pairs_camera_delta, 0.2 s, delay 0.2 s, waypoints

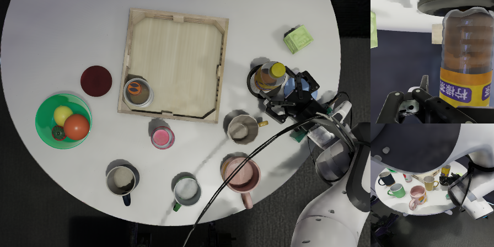R 232 -120 993, -69 -70 17, -72 70 -4, 88. Camera 1078, 1 -5 -100

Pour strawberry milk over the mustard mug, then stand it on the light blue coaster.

position x=+20 y=+44 z=-49 rotation rx=-5.9 ry=-5.5 rz=+1.1 grip=-1
